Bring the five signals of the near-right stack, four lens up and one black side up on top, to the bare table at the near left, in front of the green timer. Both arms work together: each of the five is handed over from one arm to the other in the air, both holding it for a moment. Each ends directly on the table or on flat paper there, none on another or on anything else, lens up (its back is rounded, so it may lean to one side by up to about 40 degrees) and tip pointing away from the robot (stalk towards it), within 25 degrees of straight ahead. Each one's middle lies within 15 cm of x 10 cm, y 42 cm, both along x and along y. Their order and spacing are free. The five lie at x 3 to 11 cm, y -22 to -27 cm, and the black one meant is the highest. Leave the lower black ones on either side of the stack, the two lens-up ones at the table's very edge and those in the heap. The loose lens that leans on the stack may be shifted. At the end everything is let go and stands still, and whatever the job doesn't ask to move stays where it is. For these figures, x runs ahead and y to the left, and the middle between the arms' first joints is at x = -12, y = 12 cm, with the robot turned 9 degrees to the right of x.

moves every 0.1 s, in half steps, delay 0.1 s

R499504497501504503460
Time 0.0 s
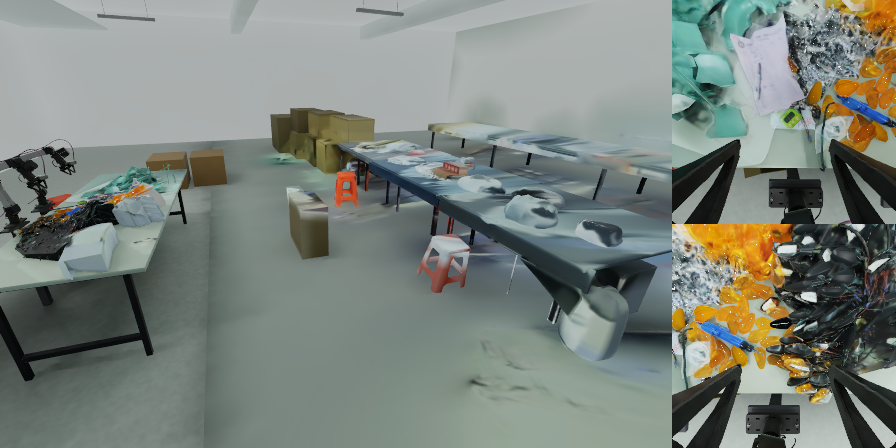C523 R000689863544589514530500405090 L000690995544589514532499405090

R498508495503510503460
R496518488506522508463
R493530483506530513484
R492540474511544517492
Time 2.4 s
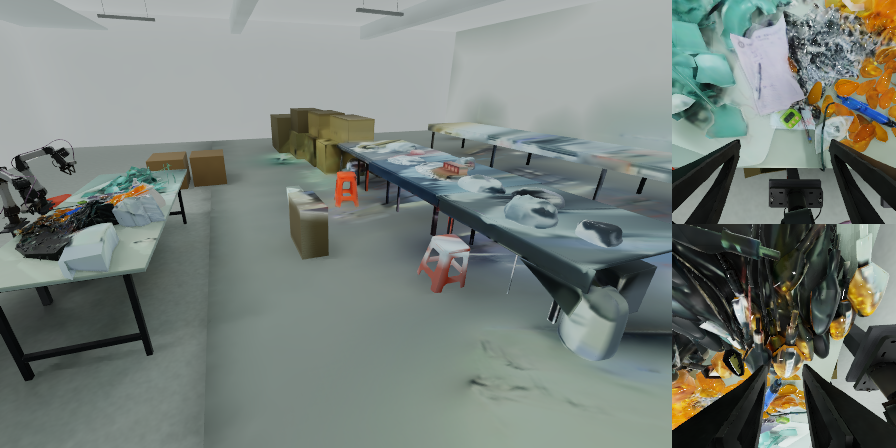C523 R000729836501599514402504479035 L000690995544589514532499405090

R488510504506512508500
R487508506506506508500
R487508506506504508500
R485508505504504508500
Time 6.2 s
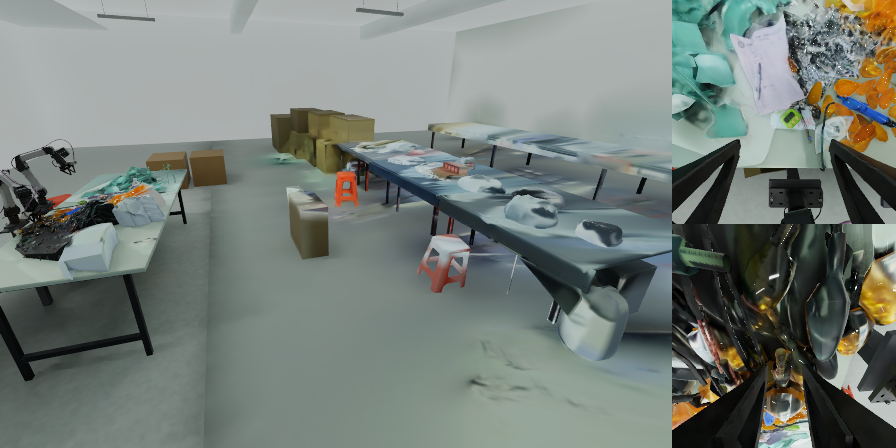C523 R000744834497598518401499488035 L000690995544589514532499405090

hold
hold
hold
hold
R500500500500498500465
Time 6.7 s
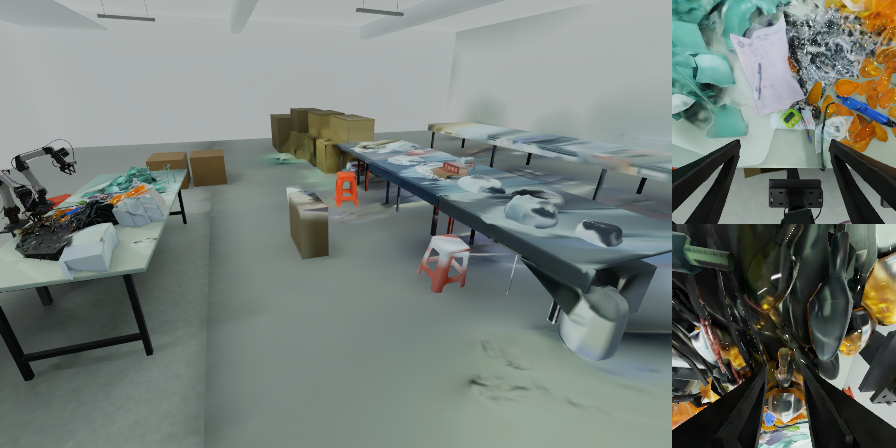C523 R000744834498598517401500488035 L000690995544589514532499405090

R500500500500498500465
R500500500500498500486
R500500500500498500486
R500500500500500500486
R500496500 L504504495496496499500
R499494502 L508506490492494497500
R500482506 L517516481483486494500
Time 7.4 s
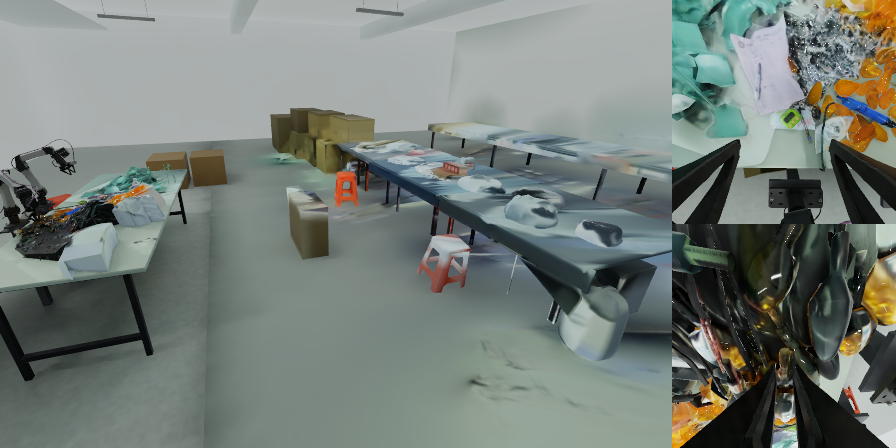C523 R000744834498598518401500488016 L000690995544589514532499405090

R499470510 L526524469473482492500
R497450520 L540532455460472488500
R499430527 L549534447453466483500
R503416546499500491490 L558538440445458481500
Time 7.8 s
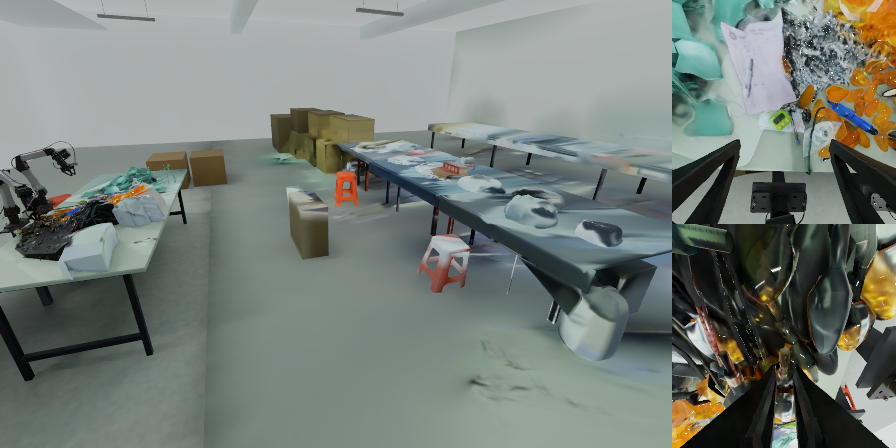C523 R000742836496598518401498487016 L000694991546589507540487409090

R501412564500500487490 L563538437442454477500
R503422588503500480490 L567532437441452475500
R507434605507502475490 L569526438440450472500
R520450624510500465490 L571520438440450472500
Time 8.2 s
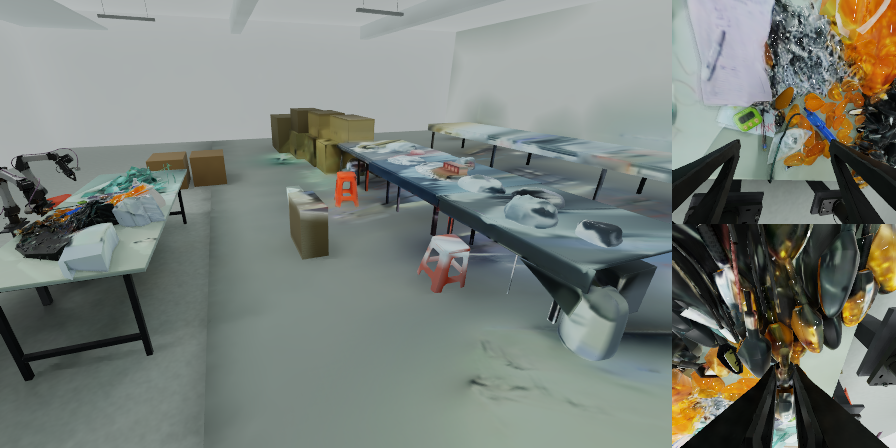C523 R000732847502599517402505482015 L000703981551586494556462426090

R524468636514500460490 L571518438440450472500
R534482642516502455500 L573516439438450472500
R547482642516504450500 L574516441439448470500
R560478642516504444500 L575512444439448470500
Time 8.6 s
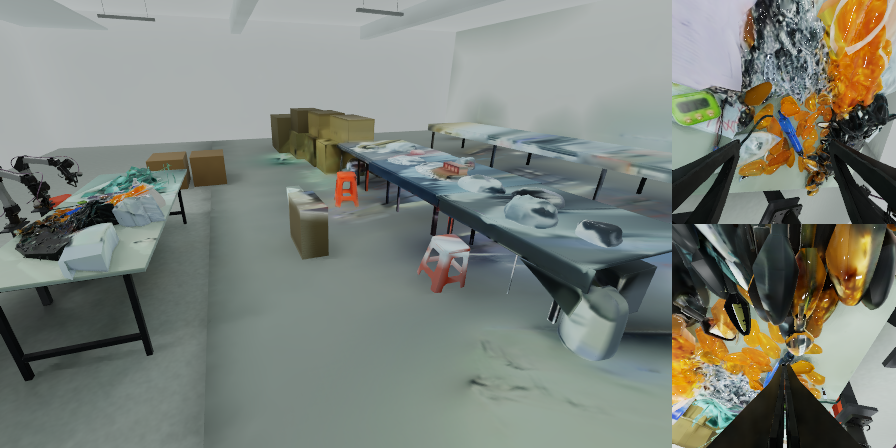C523 R000729870515596522406520474000 L000711971561578484566440455090

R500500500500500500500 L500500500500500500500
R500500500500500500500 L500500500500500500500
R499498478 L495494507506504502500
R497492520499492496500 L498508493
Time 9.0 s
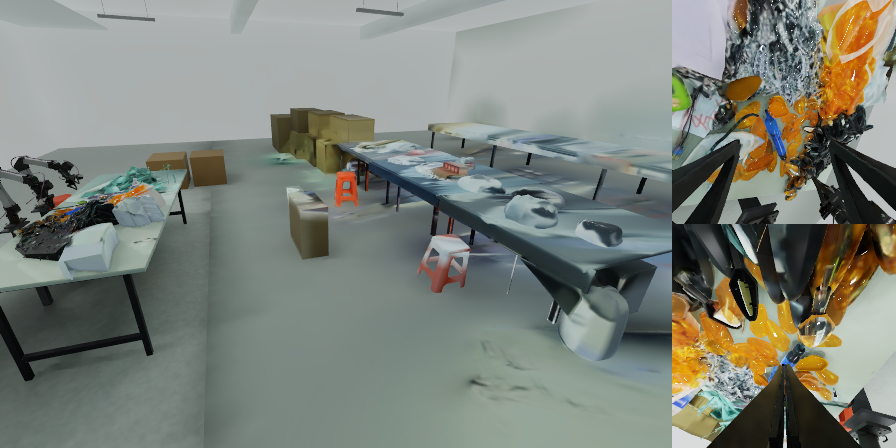C523 R000730877520595524407526474000 L000713968565574482567433467090

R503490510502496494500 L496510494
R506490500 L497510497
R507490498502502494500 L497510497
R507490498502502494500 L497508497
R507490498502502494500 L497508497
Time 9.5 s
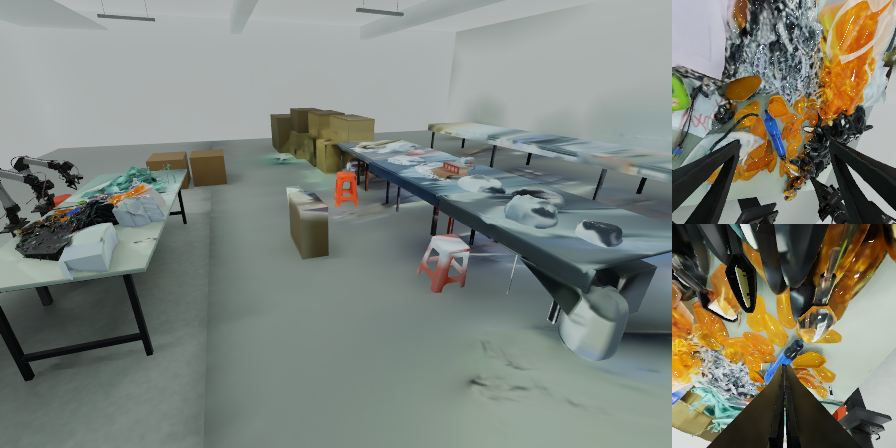C523 R000730879519595525408526471000 L000714968565574482567433468090

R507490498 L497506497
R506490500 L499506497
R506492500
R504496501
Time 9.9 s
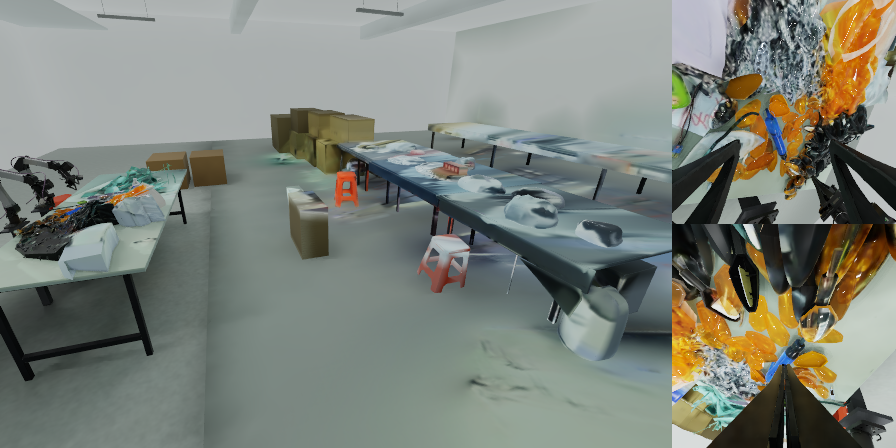C523 R000729880520595525408527471000 L000714967565574482567433468090

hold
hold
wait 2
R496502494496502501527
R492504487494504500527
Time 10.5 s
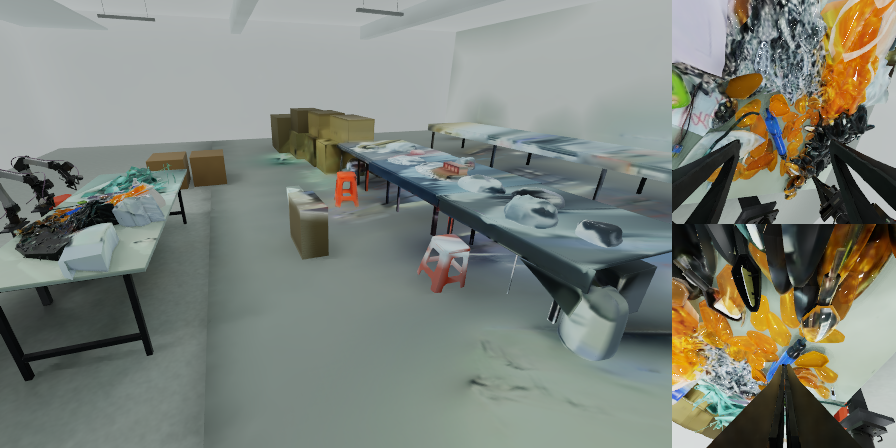C523 R000729880521594525409528471004 L000714967564574482568434468090

R483510475487506502518
R475518462480508503500
R466526452473510505500
R461530444470512506500
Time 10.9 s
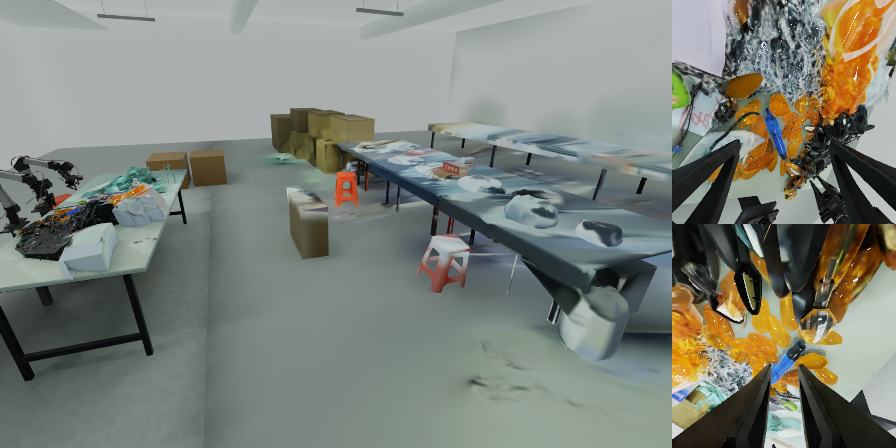C523 R000729878523595522408529472027 L000714967564574482568434468090

R465526449472512507500
R469522455476510506500
R479518469481506506500
R480516478485504505500
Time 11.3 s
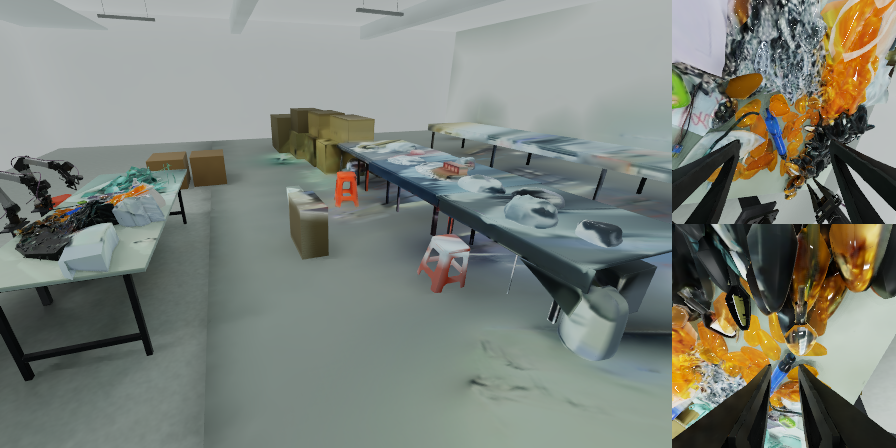C523 R000731872524596512407526474027 L000714967564574482568434468090

R485514484489502507500
R486514486491500507500
R485512488492500506500
R485512488491500507500
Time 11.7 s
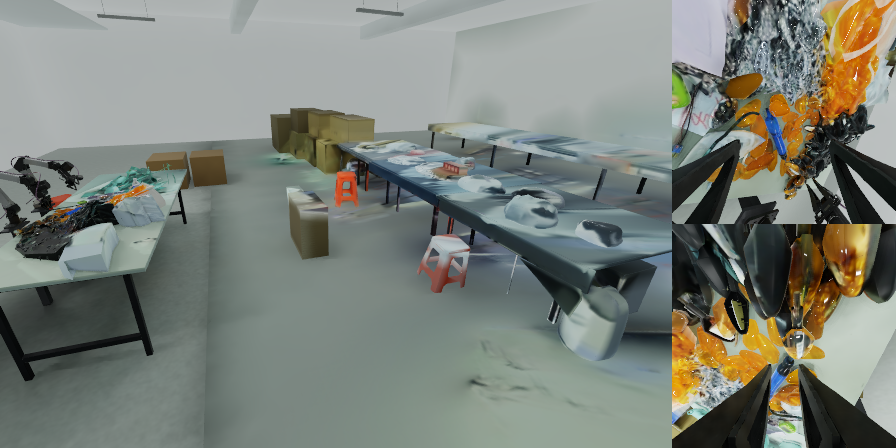C523 R000731871524597510407526475027 L000714967564574482568434468090

R486512491494500506500
R491508495496500505500
R494506498
R498504499
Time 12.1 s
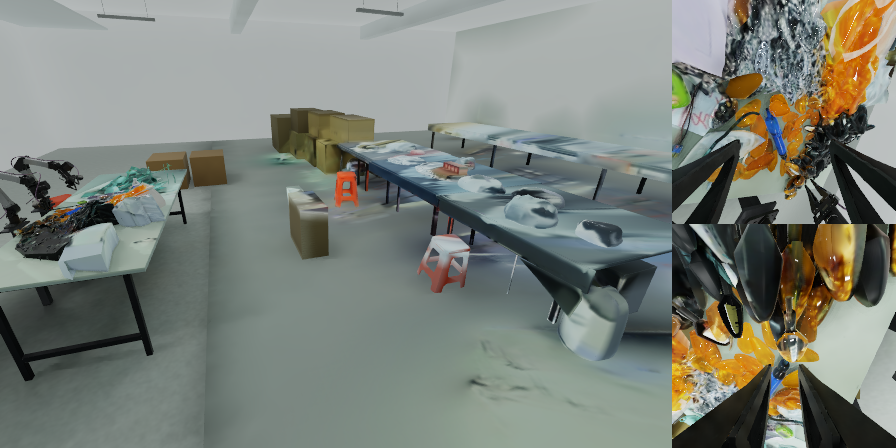C523 R000732870522597507406523475027 L000714967564574482568434468090

hold
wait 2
R503510492
R505518485
R511534474499500502500
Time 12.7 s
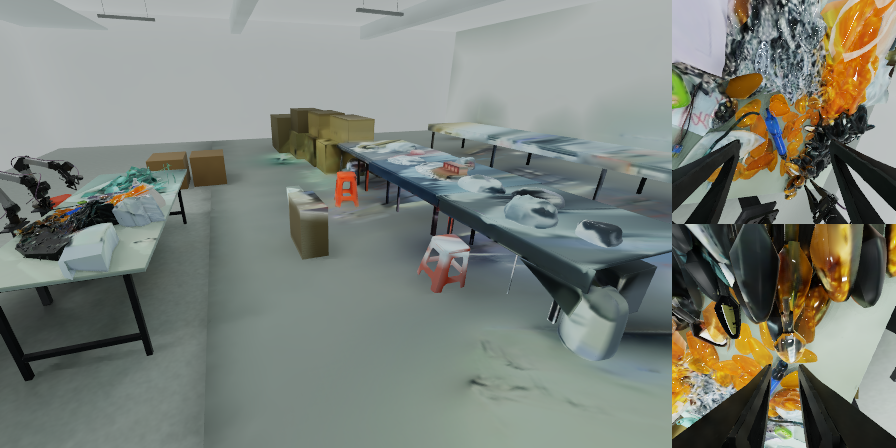C523 R000733869520598506406521474027 L000714967564574482568434468090

R520540467499500502500
R521530476
R524528487501496496500
R525526496505494493500
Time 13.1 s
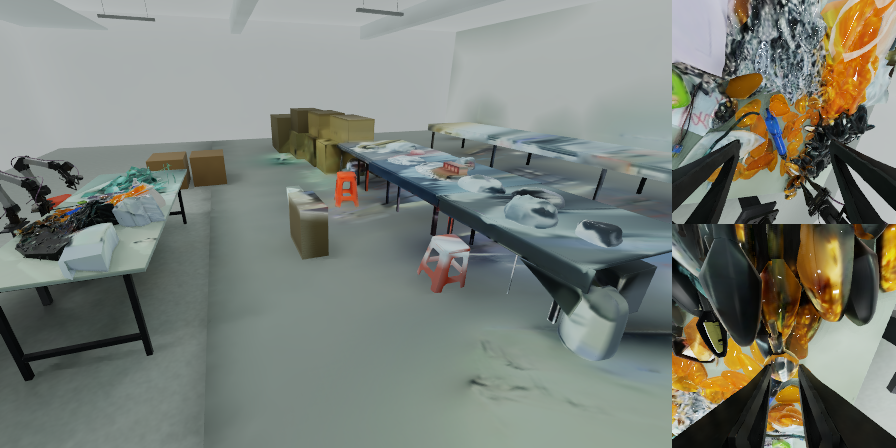C523 R000740864516599504404517476027 L000714967564574482568434468090

R522524497505496493500
R522522499505498493500
R521516505505498493500
R521516507505498493500
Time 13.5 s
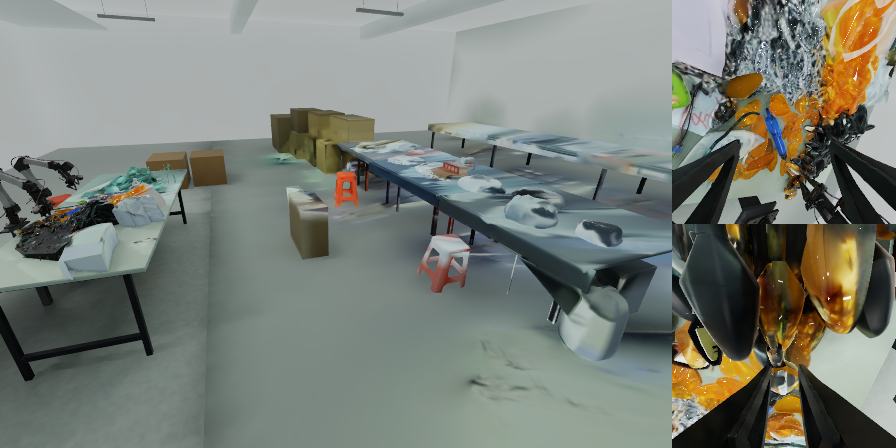C523 R000744863516599504405517475027 L000714967564574482568434468090

R519516507504498495500
R518510504504498495500
R516510503504498495500
R514512503504498495500
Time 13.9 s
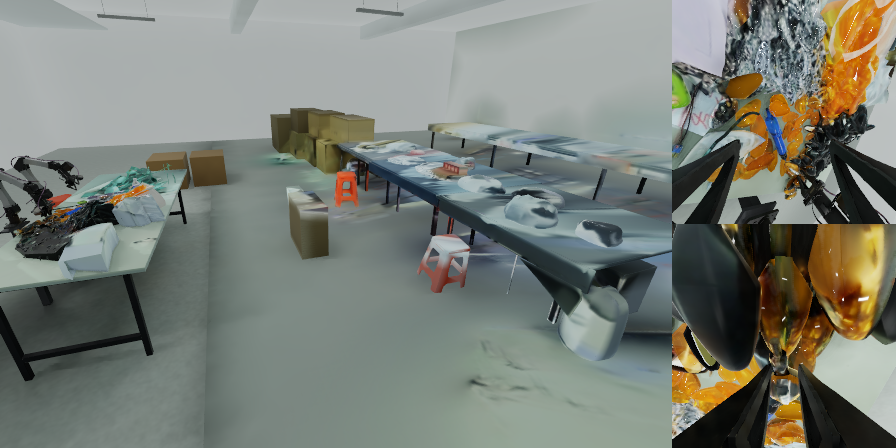C523 R000747864517598504405517474027 L000714967564574482568434468090

R512512502504498495500
R514508503504498495500
R513502505504498495500
R513498505506500496500
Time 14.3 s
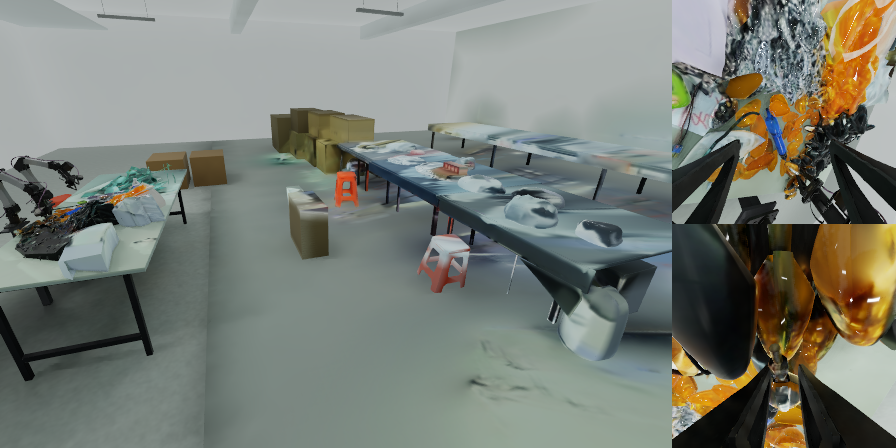C523 R000749864517598504405518474027 L000714967564574482568434468090

R509498503
R509498503
R509498503
R508498503
R506498502
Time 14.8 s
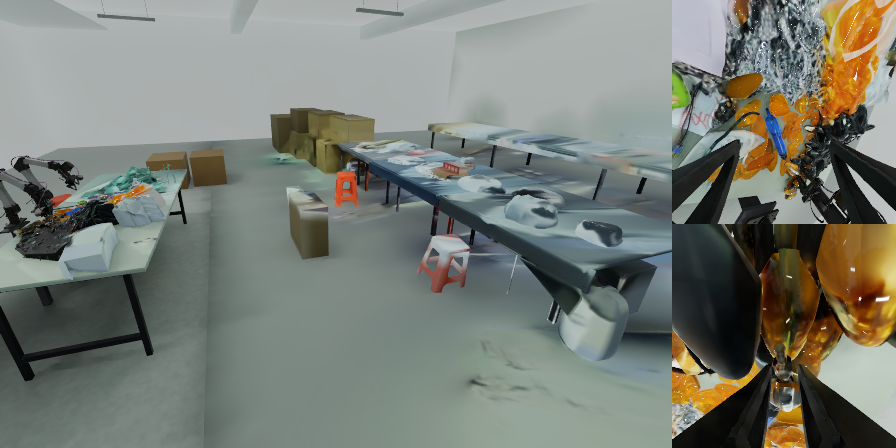C523 R000749864518598505405519474027 L000714967564574482568434468090

R504498501
hold
hold
hold
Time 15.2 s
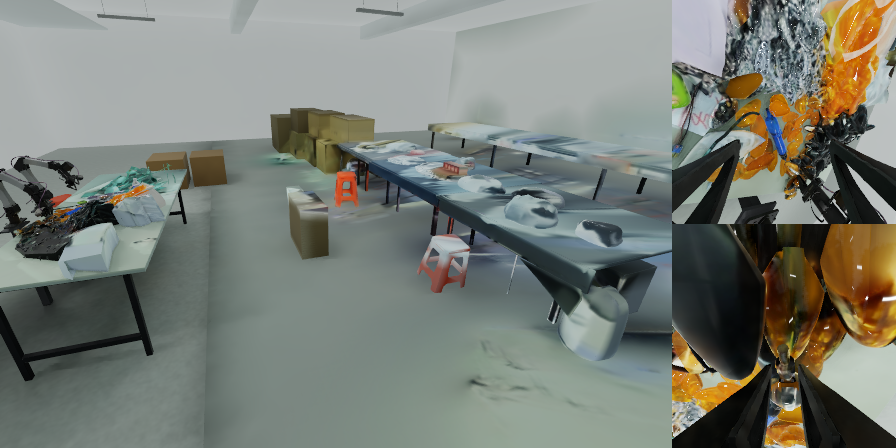C523 R000749864519598506405520474027 L000714967564574482568434468090

hold
R500500500498500499474
R500500500498500499474
R503498499498500499485
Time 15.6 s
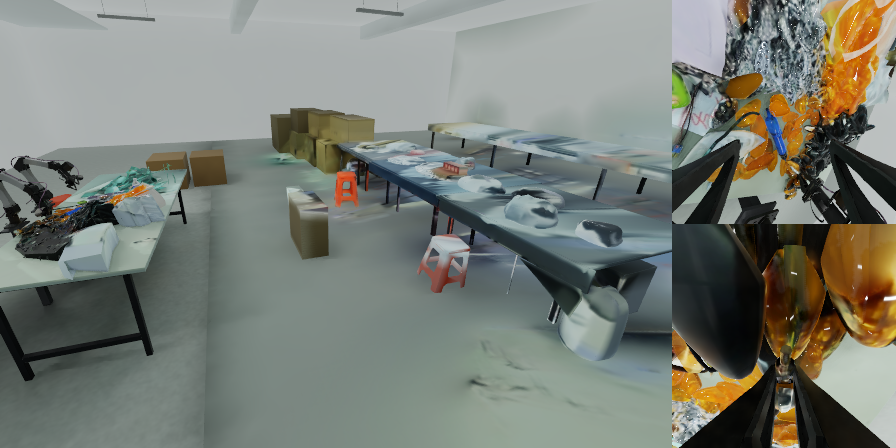C523 R000749864518598506405519474016 L000714967564574482568434468090

R503500499498500499485
R503498499498500499485
R502494501 L502502488495498496500
R502492501 L504504476492494493500
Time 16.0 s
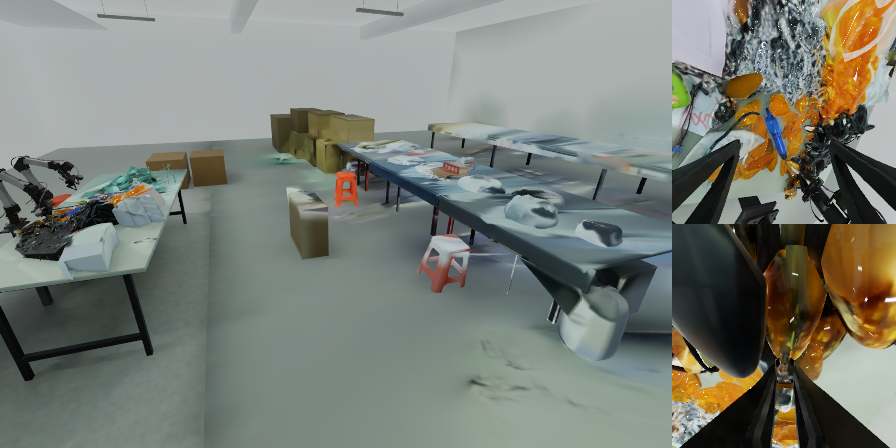C523 R000749864518598506405519474016 L000715967564574482568434468090

R501482503 L507510450483488488500
R500472506 L514504431476482479500
R498452516 L525498407466472469500
R497436527 L537496396458464464500
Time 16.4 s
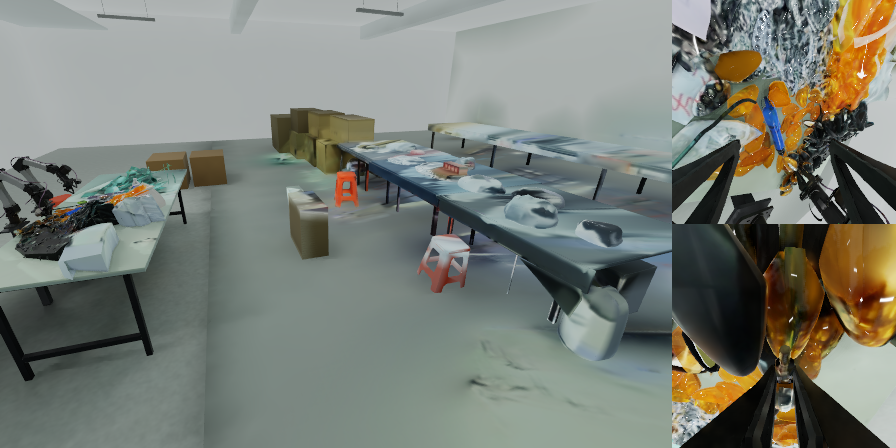C523 R000748864518598506405518474016 L000721956565572477568431475090

R494424540502500494490 L543488403457460461500
R491420548505502491490 L550478420457456461500
R492428565512500485490 L550464448462460463500
R496436577518500479490 L546464467469466468500
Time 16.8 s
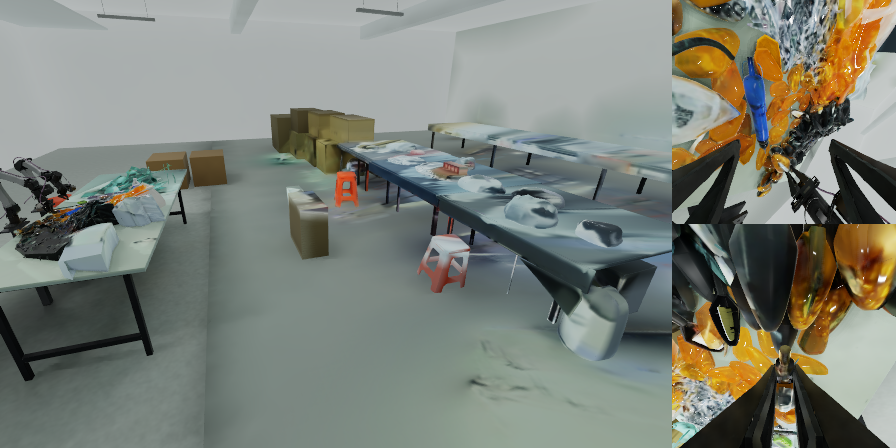C523 R000738872522597508407523472016 L000726938575561473562421495090

R507450594526496469490 L535466491479474476500
R521458607534496459490 L527470503487480483500
R534468620543494450490 L518474509492488487500
R540474627547492445490 L513482507494492492500
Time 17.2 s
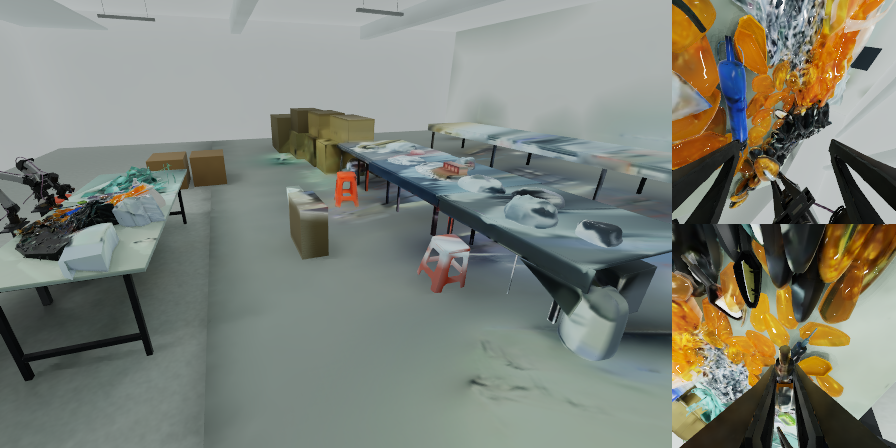C523 R000732886534592519413538470016 L000724934583551476554416509090

R549470630551492440490 L509488505498494495500
R556456635553492434490 L507490505499496496500
R558446623552494438490 L505492504
R558442610548496443490 L504494501
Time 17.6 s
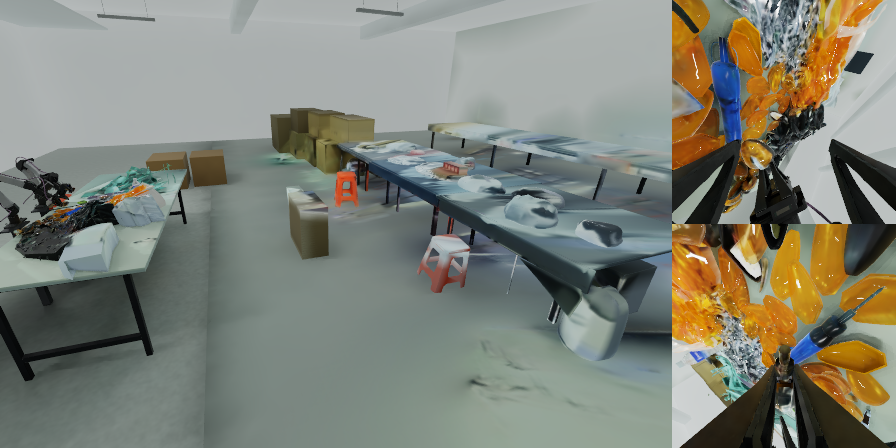C523 R000735903550578538426561472016 L000723935584549478552415511090

R553444585542500453490 L502496501
R540446565535500461490
R529448544527500471490
R521452531521500478490
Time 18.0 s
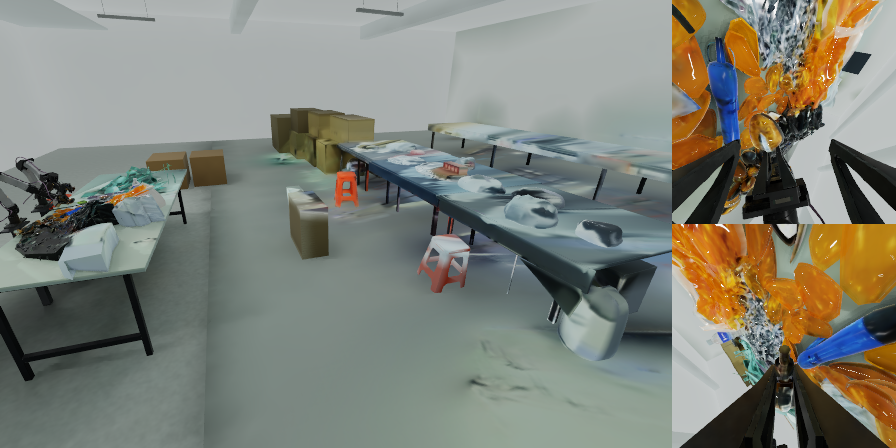C523 R000733914561562549438576480016 L000722935585548478551415512090

R514462520514502484490
R509472516510500489490
R506478513509500493490
R504480512509500493490
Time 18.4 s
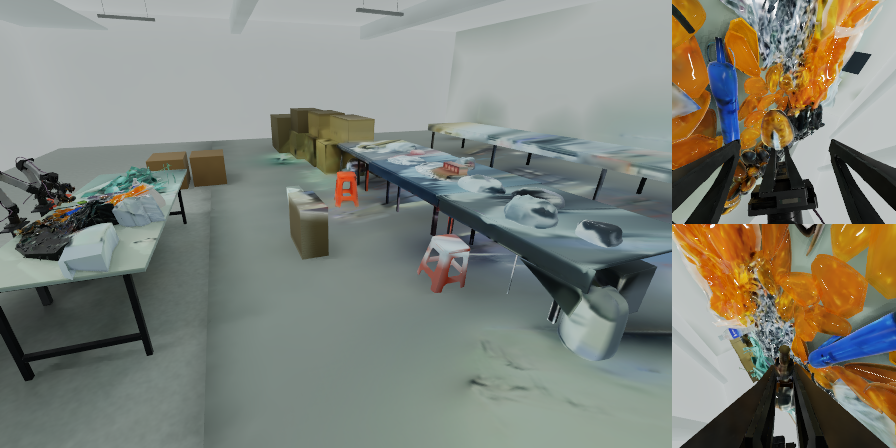C523 R000730916564557552442580484016 L000722935585548478551415512090

R504482512508500494490
R502488507506500496490
R501494503
hold
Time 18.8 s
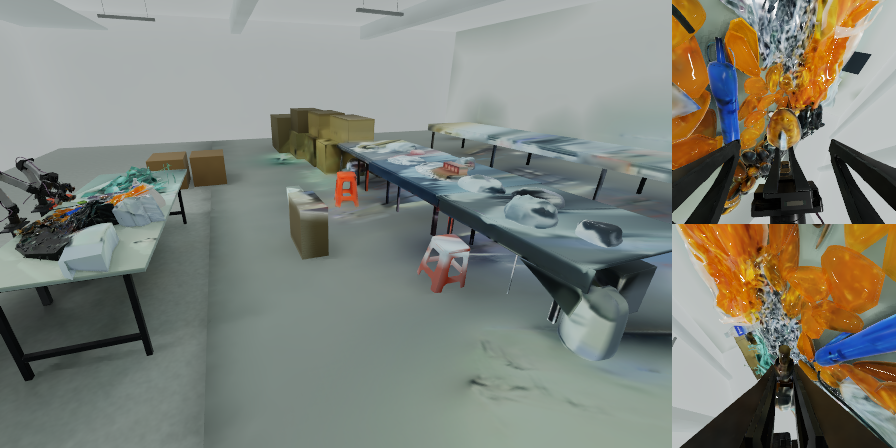C523 R000728917565553553444582486016 L000722935585548478551415512090

hold
hold
L509504493
L516508485
L532512471
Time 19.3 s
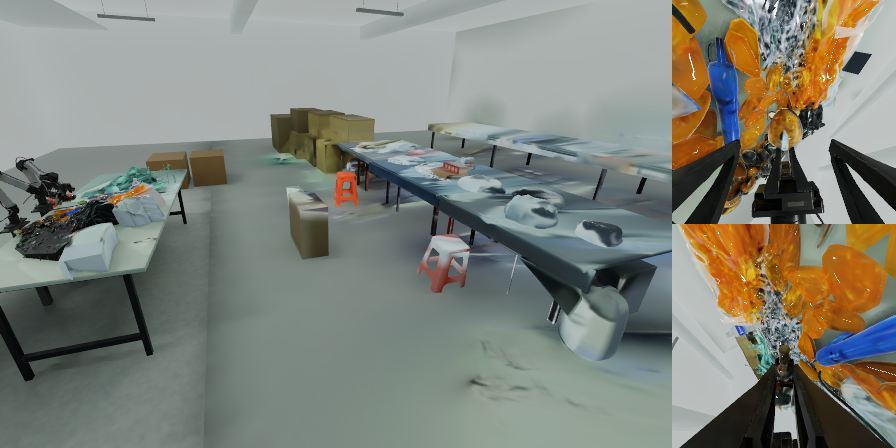C523 R000728917566553554444582487016 L000723935584549478552415511090

L541506464
L544492467496498494500
L541486474494496492500
L537486479494496492500
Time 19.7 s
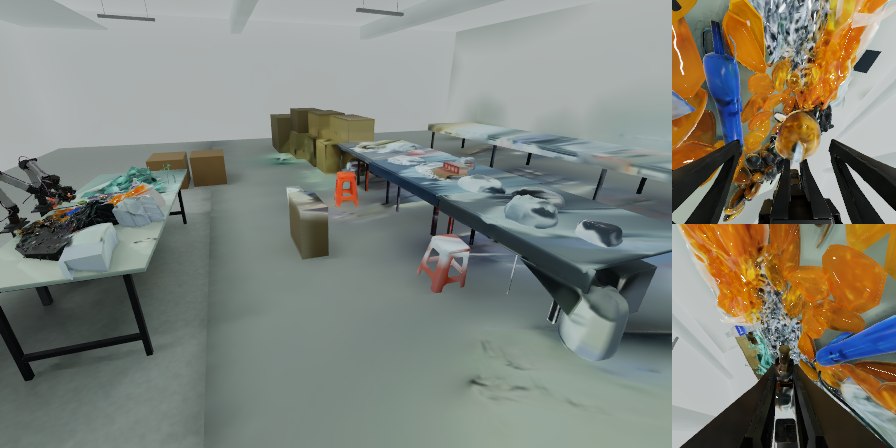C523 R000728917566553554444582487016 L000728930583552478554417509090

L533492480494496492500
L529494483496498494500
L526492486496498494500
L521486488496498494500
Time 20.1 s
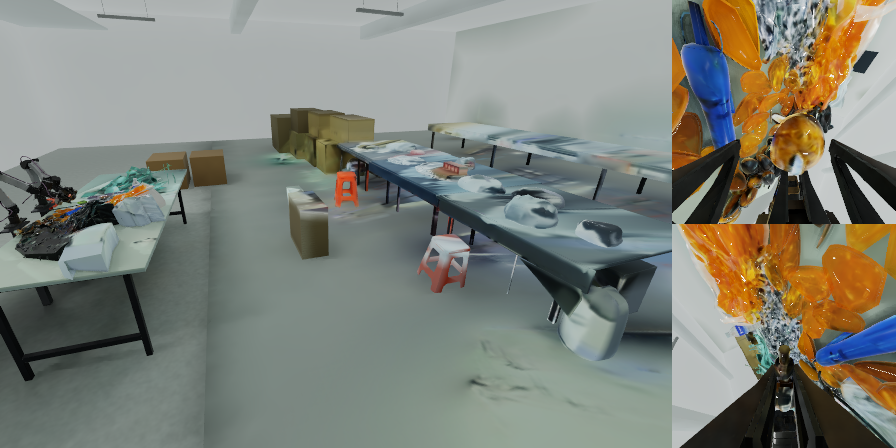C523 R000728917566553554444582487016 L000729928583551478554416509090

L521486488496498494500
L521490488495498496500
L523496489495498496500
L519494490
